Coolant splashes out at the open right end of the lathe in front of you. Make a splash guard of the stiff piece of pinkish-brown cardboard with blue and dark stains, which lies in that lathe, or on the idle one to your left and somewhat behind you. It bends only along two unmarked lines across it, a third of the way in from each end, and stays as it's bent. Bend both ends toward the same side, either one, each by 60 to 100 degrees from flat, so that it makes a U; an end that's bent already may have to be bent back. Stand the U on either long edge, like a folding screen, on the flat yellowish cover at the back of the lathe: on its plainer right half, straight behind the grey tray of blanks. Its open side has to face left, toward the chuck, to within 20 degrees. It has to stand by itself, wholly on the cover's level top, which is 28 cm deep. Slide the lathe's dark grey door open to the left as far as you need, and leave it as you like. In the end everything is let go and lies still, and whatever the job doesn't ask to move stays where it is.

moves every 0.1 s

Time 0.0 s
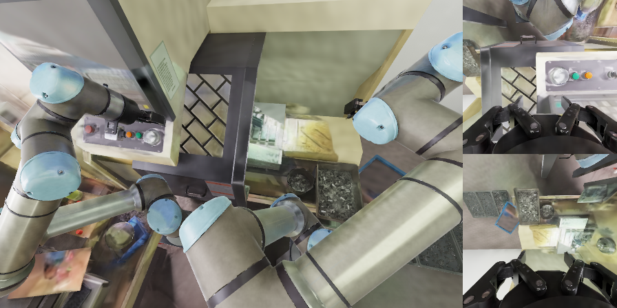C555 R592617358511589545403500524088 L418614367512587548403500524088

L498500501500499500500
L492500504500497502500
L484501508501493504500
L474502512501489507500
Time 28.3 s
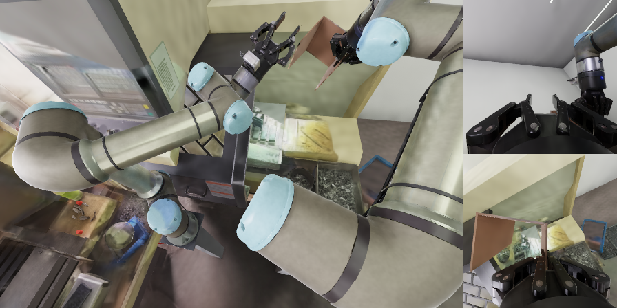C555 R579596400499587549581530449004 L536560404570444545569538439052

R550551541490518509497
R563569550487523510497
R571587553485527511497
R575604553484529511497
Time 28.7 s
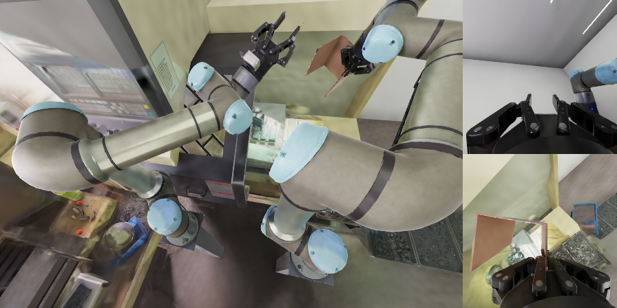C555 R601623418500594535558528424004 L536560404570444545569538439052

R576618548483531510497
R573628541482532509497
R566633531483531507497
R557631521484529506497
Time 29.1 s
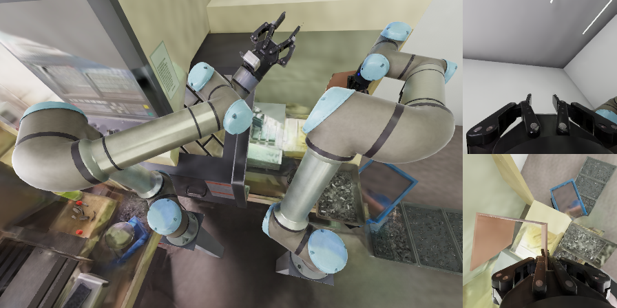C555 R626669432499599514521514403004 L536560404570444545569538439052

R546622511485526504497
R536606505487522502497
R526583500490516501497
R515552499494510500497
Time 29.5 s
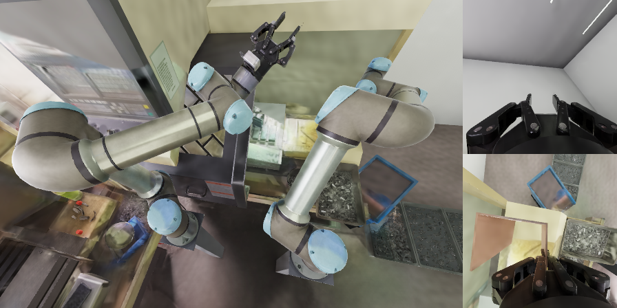C555 R639705434497600499495499400004 L536560404570444545569538439052

R507523498497505500497
R502505499
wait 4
R500506500
R500512500
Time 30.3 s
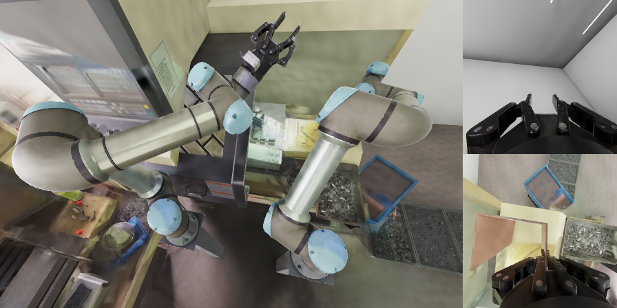C555 R640709434498600497492497400004 L536559404570444545569538439052

R500513500
R500511499
R500507499
R500507499
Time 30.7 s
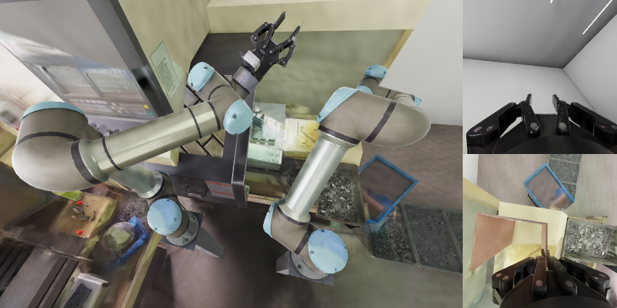C555 R640712434498600498492497400004 L536559404570444545569538439052

R500505499
R500505499
R500503499500500501540
R499502499500500501540
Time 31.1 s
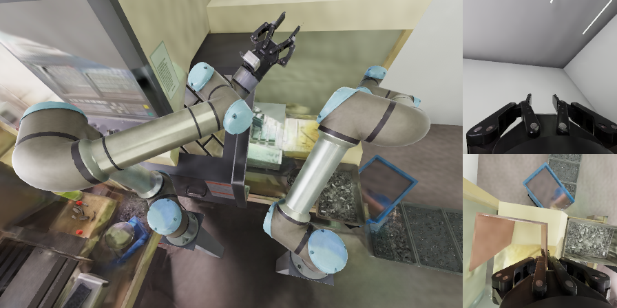C555 R640713434497600498492497400011 L536559404570444545569538439052

R499501499500499500540
R500499500500499500535
R500493500500500500522
R500486500500500500509
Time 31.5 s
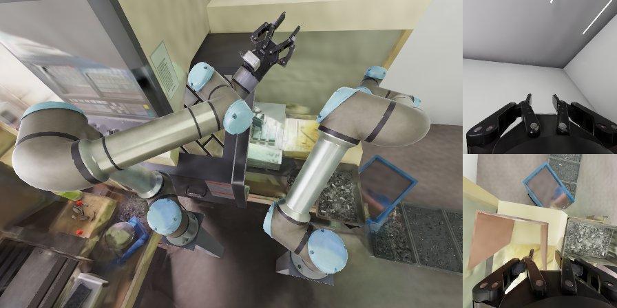C555 R640713434497600497492497400053 L536559404570444545569538439052

R501469500
R501454500
R500440501
R500435501
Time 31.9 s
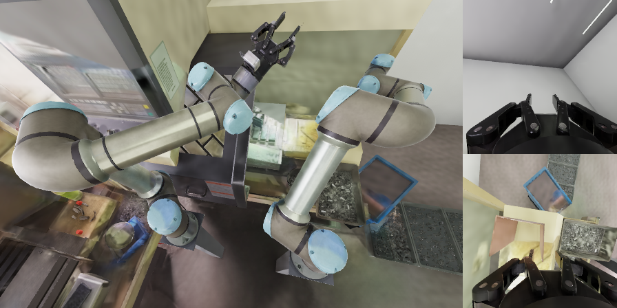C555 R640697433497600497492497400053 L536559404570444545569538439052

R500455501
R500479501
hold
hold
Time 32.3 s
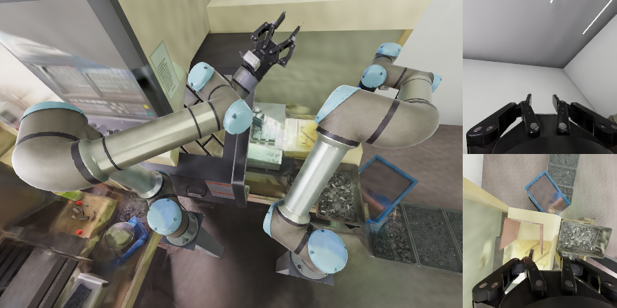C555 R640689434497600497493497400053 L536559404570444545569538439052

hold
hold
hold
hold
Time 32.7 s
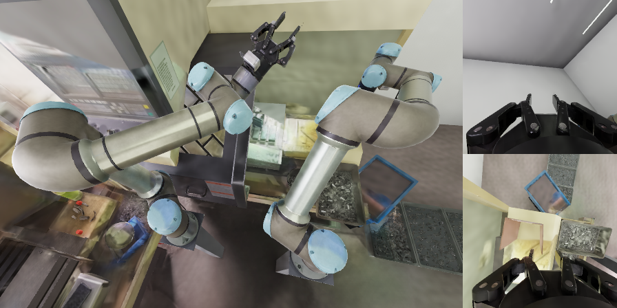C555 R640689434497600497493497400053 L536559404570444545569538439052

hold
hold
hold
hold
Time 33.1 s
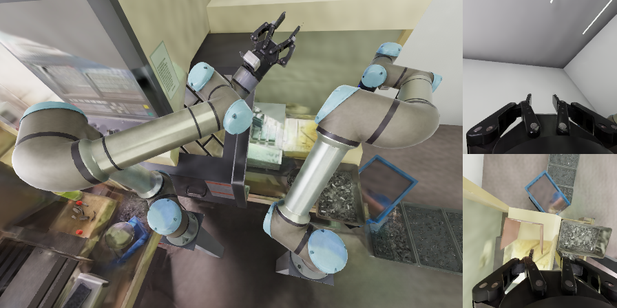C555 R640689434497600497493497400053 L536559404570444545569538439052

hold
hold
hold
hold
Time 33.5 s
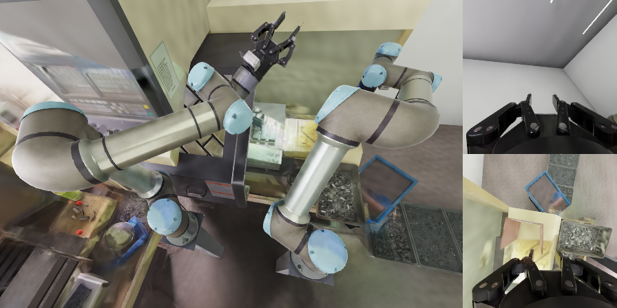C555 R640689434497600497493497400053 L536559404570444545569538439052

done
